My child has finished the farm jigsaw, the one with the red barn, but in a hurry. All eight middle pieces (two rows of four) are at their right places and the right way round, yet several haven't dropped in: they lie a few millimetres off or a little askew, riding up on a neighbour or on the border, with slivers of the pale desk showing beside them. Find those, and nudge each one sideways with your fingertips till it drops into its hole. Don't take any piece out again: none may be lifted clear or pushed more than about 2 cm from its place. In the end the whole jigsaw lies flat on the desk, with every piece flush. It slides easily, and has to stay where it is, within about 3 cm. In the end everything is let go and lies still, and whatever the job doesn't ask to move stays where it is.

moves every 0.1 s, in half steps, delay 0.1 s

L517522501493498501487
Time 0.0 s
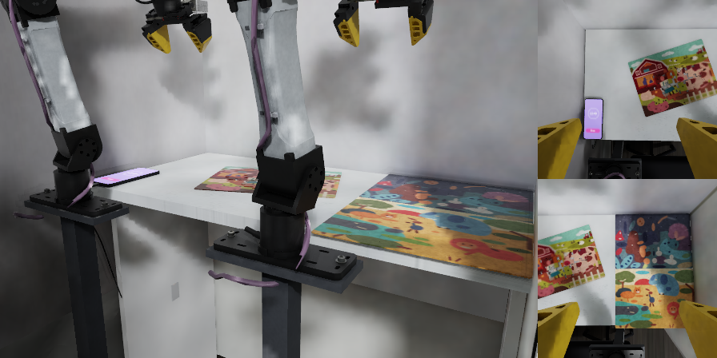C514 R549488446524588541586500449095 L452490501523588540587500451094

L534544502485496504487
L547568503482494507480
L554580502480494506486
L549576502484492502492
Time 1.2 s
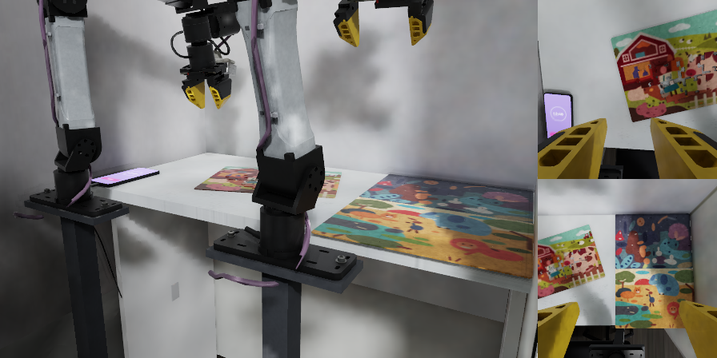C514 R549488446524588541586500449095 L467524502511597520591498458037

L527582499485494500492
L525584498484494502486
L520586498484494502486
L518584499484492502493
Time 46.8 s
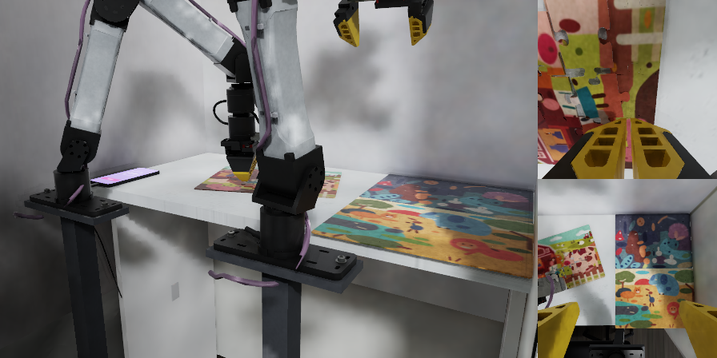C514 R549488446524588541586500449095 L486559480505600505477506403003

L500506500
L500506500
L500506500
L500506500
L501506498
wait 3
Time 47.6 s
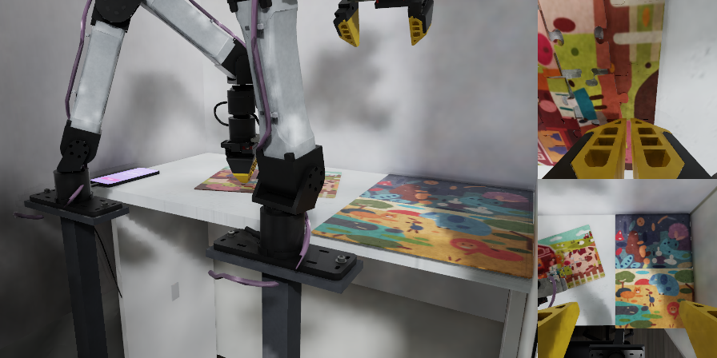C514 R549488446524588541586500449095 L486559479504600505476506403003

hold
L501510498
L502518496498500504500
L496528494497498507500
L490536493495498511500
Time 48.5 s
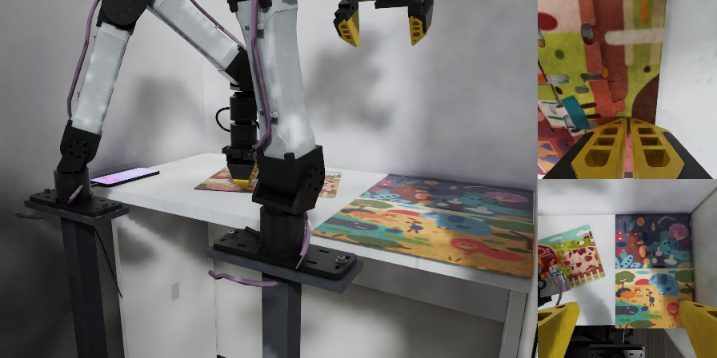C514 R549488446524588541586500449095 L486563479501600504476505403006

L493524506497498507510
L493524506495498507507
L494524504495498507510
L494524504493498506507
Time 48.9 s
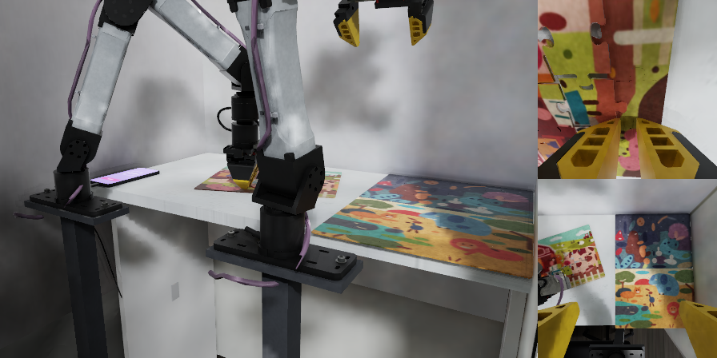C514 R549488446524588541586500449095 L486562481500600507475507403018

L494524499491498505500
L493526497491498505500
L497490497493498501500
L501454498495498498500
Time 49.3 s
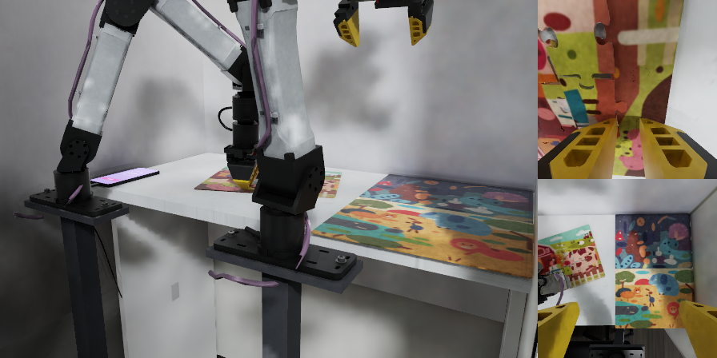C514 R549488446524588541586500449095 L486562481500600507475507403022

L496434498495498498521
L495416498495498496521
L486412496495498496531
L479412493495498496521
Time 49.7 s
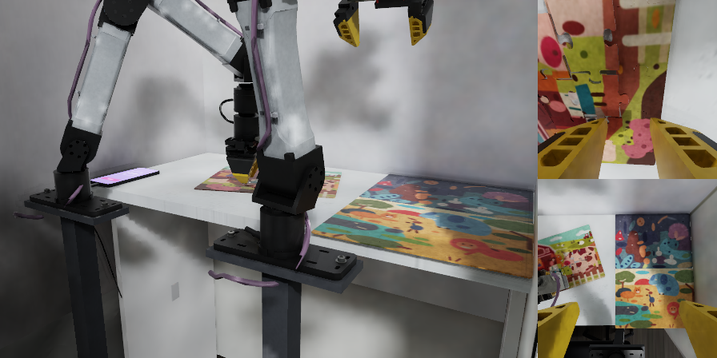C514 R549488446524588541586500449095 L486556481500600507475506403052

L483436495495498496511
L485456495495498498500
L490470498495498498500
L496474500495496496500
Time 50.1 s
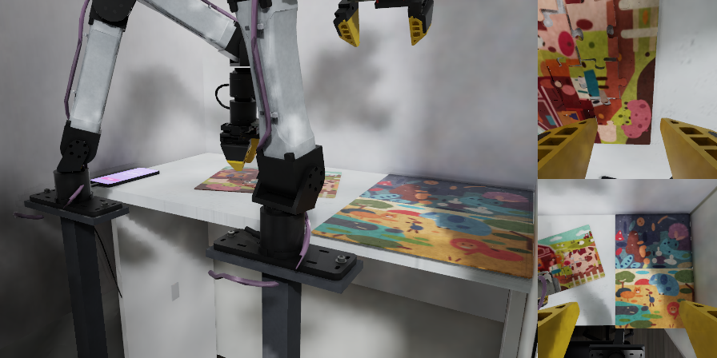C514 R549488446524588541586500449095 L485551480499600506474506404062

L499474502496496494500
L501474503496496494500
L501474503496496494500
L501474503496496494500
L501474503496496494500
L501476503496496494500
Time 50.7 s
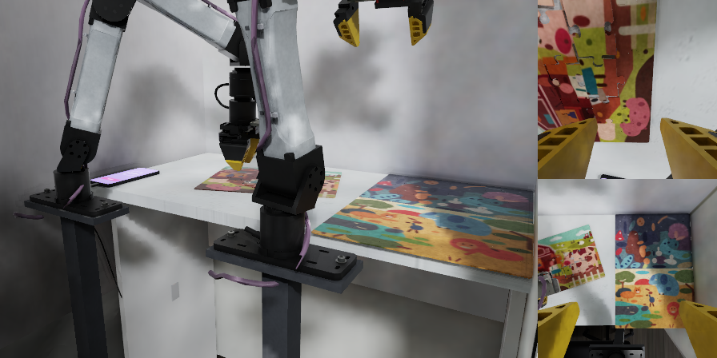C514 R549488446524588541586500449095 L484550480499600505474505403062

L502478501498498495500
L501480498498498495500
L501480498498498495500
L503480499499498493500
L503480499499498493500
L502480501498498495500
L501480498498498495500
L502480501498498495500
L502480501498498495500
L502480501499498493500
L502482501499498493500
L528488497500494491471
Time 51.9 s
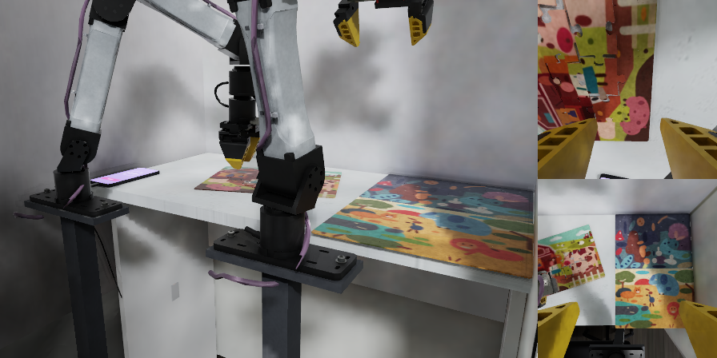C514 R549488446524588541586500449095 L484550481499600505475504403062

L552494492500490491471
L551494494500492491484
L550516491499490493473
L536532487497490497473
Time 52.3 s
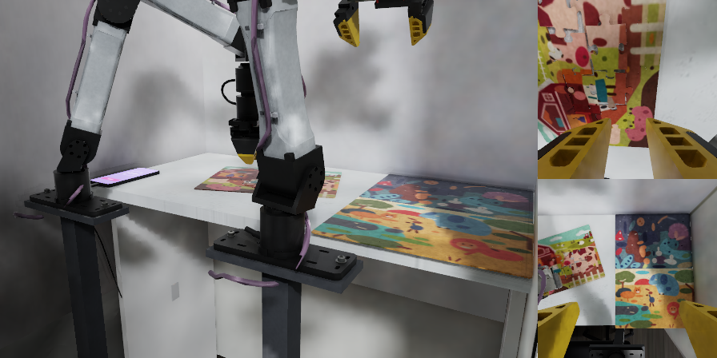C514 R549488446524588541586500449095 L490548481503600506477507403027

L540536489498490495487
L536526492498490495500
L530520496499492493500
L526518496499494493500
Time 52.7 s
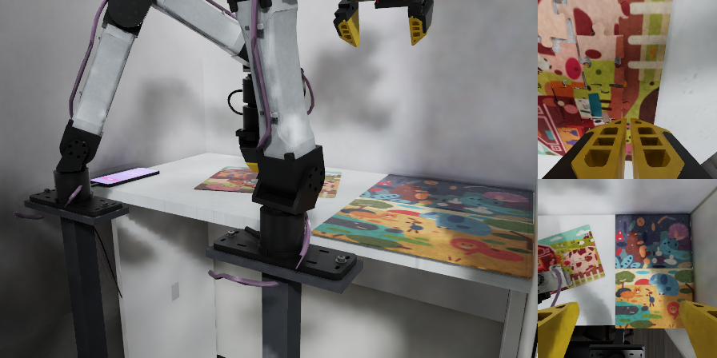C514 R549488446524588541586500449095 L493554480502600506481506402003

L519520495498496495500
L516526494
L512526492
L508526491
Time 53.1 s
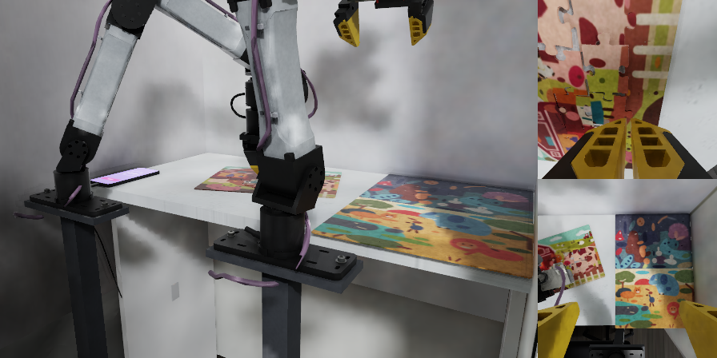C514 R549488446524588541586500449095 L495556480503600506482507402004

L504528491
L502528490
L500524489
L500520489
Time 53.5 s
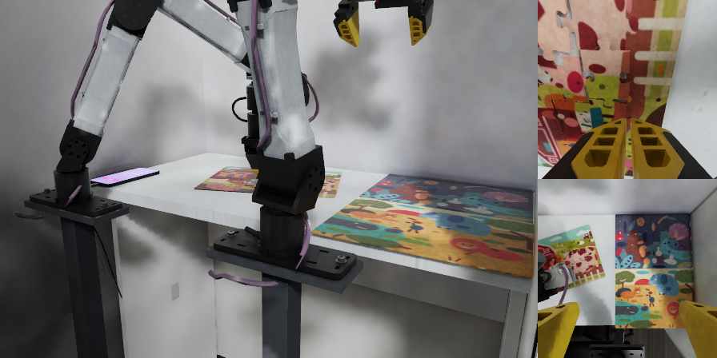C514 R549488446524588541586500449095 L496557481504600506482507402003

L499516488
L498516490
L496514489
L496514489
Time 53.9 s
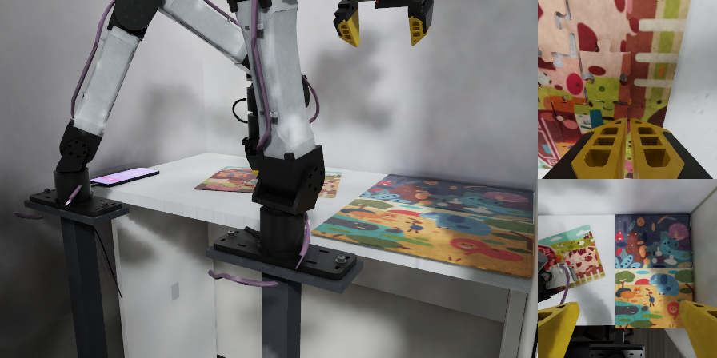C514 R549488446524588541586500449095 L496558480504600506482507402003

L498514490
L496514489
L498514490
L498514490
L498514490
L498514490
L498514490
L498512490
L497510492
L500504496
hold
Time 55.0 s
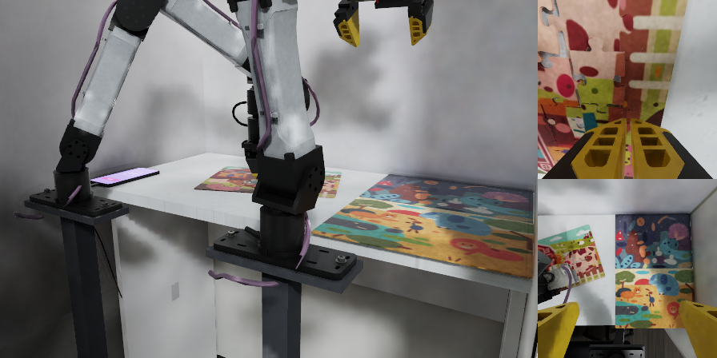C514 R549488446524588541586500449095 L496559479503600505483506402003

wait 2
L498508499499500502500
L495518498500500504500
L493528497499500508500
L489534495498500510500
L490530498498500510500
